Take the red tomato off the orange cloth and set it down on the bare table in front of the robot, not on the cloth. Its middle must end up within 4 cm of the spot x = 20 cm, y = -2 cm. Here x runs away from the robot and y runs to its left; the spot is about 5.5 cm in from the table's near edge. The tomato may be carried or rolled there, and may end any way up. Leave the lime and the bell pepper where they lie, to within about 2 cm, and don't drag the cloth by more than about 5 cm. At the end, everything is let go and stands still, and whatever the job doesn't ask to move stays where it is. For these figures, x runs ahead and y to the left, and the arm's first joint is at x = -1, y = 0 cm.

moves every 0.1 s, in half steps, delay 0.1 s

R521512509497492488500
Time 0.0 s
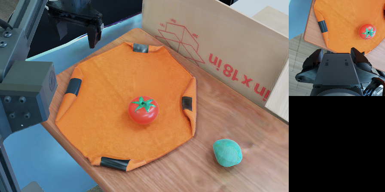C549 R467594367499600500408499538056

R545526515494486475500
R557538521493484473500
R562542525494486477500
R561538522495490479500
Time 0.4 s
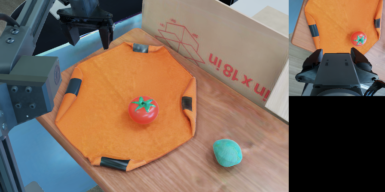C549 R475600371513599498405513527056

R563540521495492479500
R566542523497488478500
R561540520495488481500
R561542513493490479500
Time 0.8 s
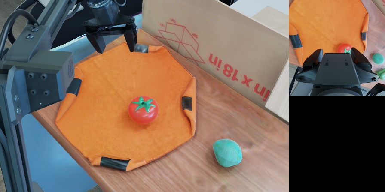C549 R486607375526596497405526519056

R562546515495488479500
R557546512495490481500
R536530503495494487500
R526528496495492487500
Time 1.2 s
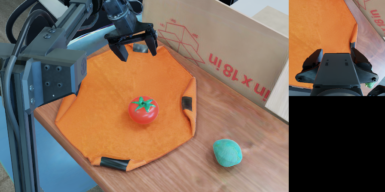C549 R495614379537593498408537513056

R525532494494490483500
R520534491494490483500
R517530494495492487500
R513520493496496491500
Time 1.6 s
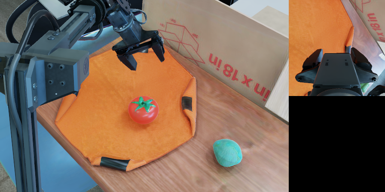C549 R499619378546589499411546505056

R507514488
R504512484
R504510484
R504508484
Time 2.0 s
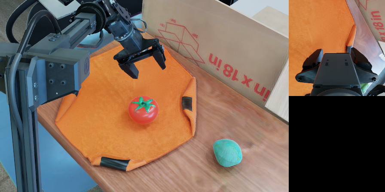C549 R499622376547588497412547503056

R506504484
R507502486
R506500490
R507498494
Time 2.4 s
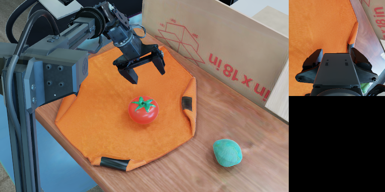C549 R499623374547588497412547503056

R507496496
R507496496
R507498496
R507498496
R507498496
R507500496
R507498496
R507498496
R503498497
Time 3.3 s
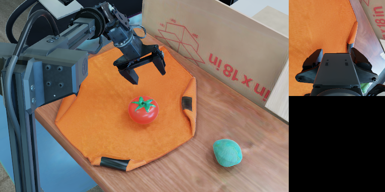C549 R499623374548588497412548503056

hold
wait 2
R496518491
R491538482
R489544474
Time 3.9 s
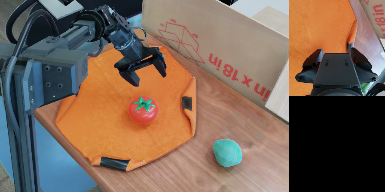C549 R499626372548588498413548505056

R487542474
R489530474
R492518475
R495508479
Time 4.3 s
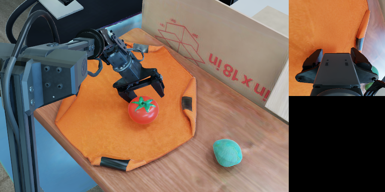C549 R498633366548587496413548505056

R493504481
R496500483
R496498484
R497498486
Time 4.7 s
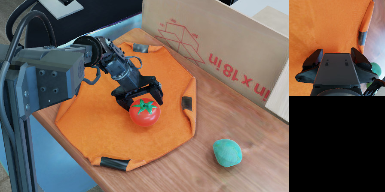C549 R498634363548587497413548505056

R497500488
R497500495500500500490
R498500499500500500490
R498500500500500500492
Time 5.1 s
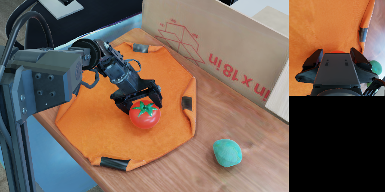C549 R498634361548587497413549505053

R498498500500498500493
R498500500500498500493
R498500500500498500493
R498492499
R497482497
R497466488500500500504
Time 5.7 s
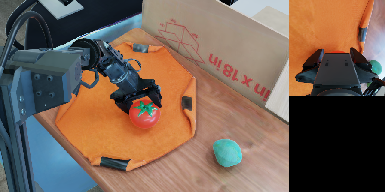C549 R498632361549587498413549506053

R498456482
R498470486498498500490
R497488495
R497502497496500501504
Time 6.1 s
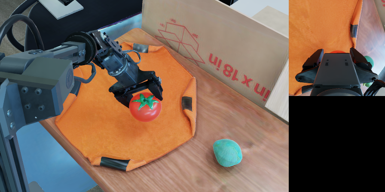C549 R498626360550587500413550505052

R497502497
hold
R497502497
hold
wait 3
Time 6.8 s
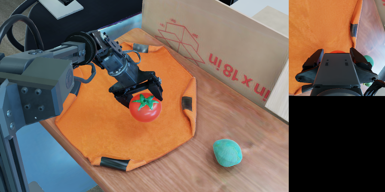C549 R498626359550587498414550505052

hold
hold
hold
R503498472
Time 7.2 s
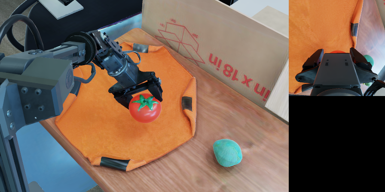C549 R498626359550587498413550504052

R509492448
R514490433
R517492430
R517492428
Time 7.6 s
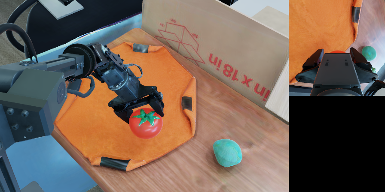C549 R498626346548588496412548505052

R515492455
R515496455
R516504440
R517506428
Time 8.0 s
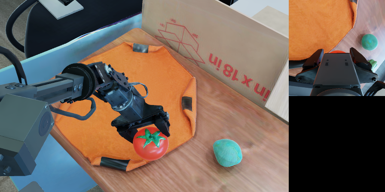C549 R501626335548588496412548504052

R514502457
R511506464
R511514464
R511516460
